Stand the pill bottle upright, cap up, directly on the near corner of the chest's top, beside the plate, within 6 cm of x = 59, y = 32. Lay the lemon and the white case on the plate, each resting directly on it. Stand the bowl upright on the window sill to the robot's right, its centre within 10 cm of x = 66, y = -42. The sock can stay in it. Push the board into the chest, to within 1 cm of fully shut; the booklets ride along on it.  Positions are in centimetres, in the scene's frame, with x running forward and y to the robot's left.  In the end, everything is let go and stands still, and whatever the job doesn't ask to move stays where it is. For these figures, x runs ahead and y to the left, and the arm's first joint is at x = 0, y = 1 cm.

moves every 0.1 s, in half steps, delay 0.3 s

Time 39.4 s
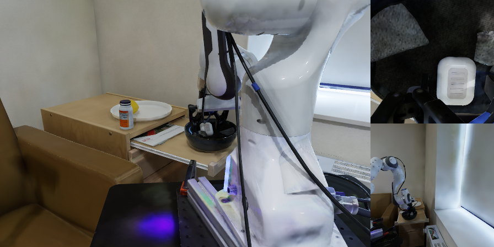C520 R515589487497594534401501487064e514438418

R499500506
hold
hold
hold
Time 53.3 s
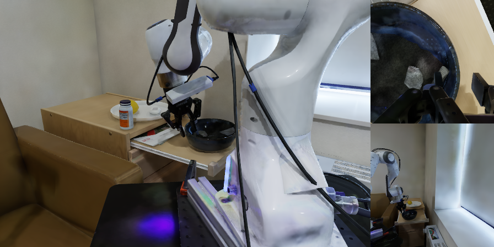C520 R499583464525596512413528459036e519425406

R497532512
R494526512
R494522512
R494518512
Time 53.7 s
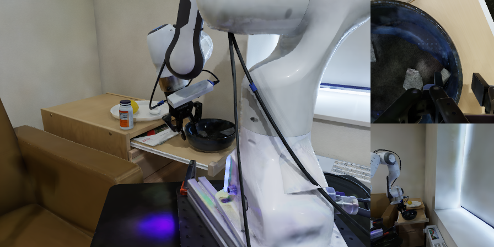C520 R500586465525596512413528459036e519426408

R494516512
R494516512
R494516509
R496512505
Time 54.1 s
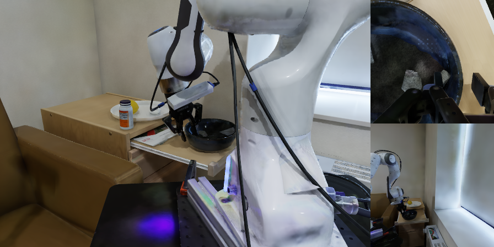C520 R500587465525596512413528459036e518427409

R498508504
hold
hold
R502496499
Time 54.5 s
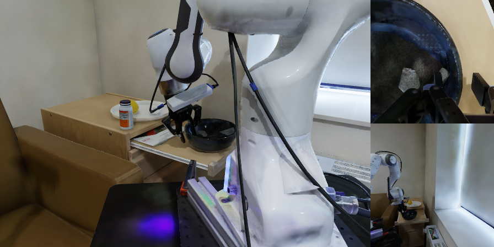C520 R499589466525596512413528459036e518429411

R502496499
R502496499
R500496497
R500496497
R502496499
R502496499
R502496499
R502496499500500500464
R502496499500500500464
R502496499500500500466
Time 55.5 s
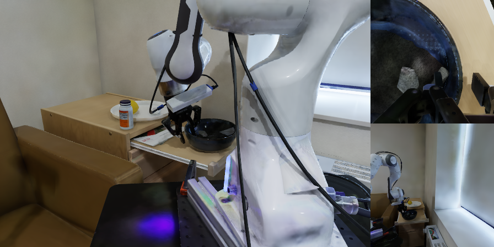C520 R499590466525596511413528459036e518430412

R502496499500500500475
R500496497500500500484
R500496497500500500491
R500496497500500500491
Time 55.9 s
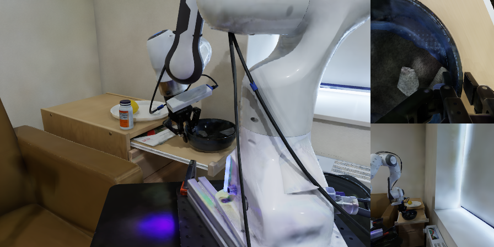C520 R499590466525596512413528459013e518430411

R500496497500500500491
R500496497
R500496497
R502496499
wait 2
R501496502
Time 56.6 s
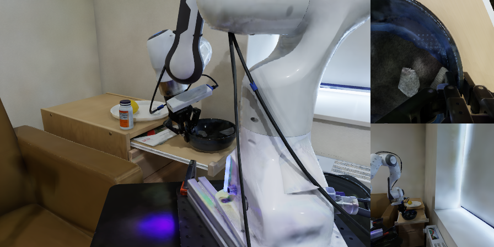C520 R499590466525596511413528458010e518430411

R500496503
R500496503
R501496504
R501496504
R501496504
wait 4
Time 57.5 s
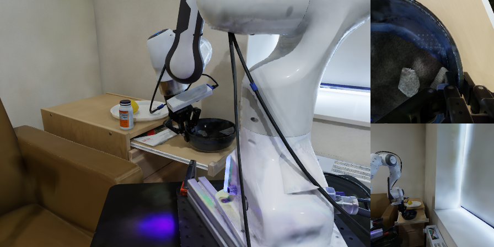C520 R499589466525596512413528458010e518429411

R507454502500502500491
R512406506
R527366512500506500491
R543340517500506497491
R564364522499506496491
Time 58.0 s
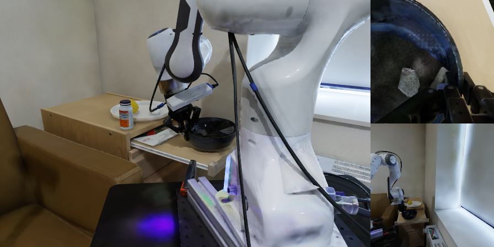C520 R499587467524596511413527460010e519428409

R577398522499506496491
R582432526498506497491
R560464517
R559484525494502499491
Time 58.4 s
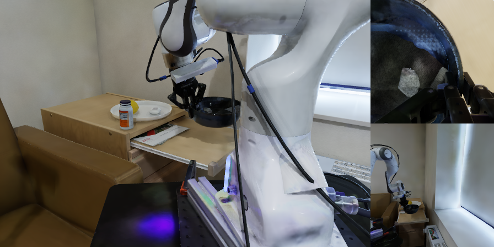C520 R504568472525596512410527465010e523418398

R564492534494502499491
R575494546496502501491
R562494546
R566496553497502500491
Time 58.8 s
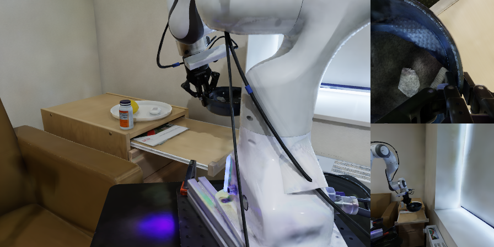C520 R515561474526596511409528468010e527415392

R566500558497502500491
R573502563497504500491
R560508555
R565510559
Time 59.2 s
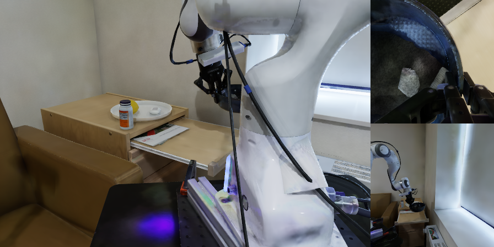C520 R525559479526596510408528471010e529415393

R569512561496502501491
R575510566496504501491
R565512559
R566512560
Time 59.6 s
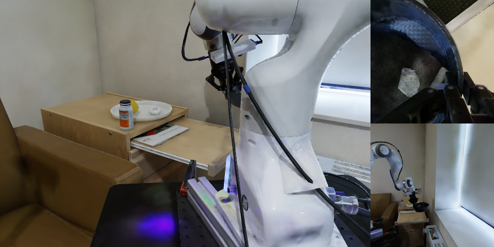C520 R535558484526596509408528474010e532416395

R570512562496502498491
R578512566496502498491
R565512559
R569514561496502501491
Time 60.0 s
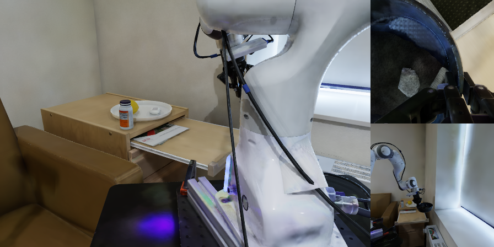C520 R546557490526596508407528476010e535417398

R573514563496502501491
R581514567496504501491
R568514559
R570516562496502501491
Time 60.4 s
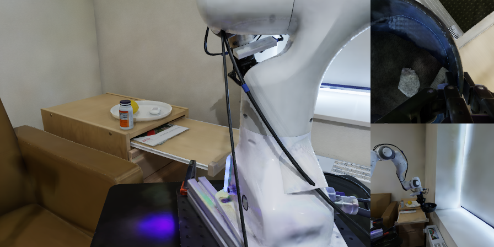C520 R556556496527596508406528479010e538420401

R574516564496502501491
R582514568496502501491
R569516561
R573518563497502500491
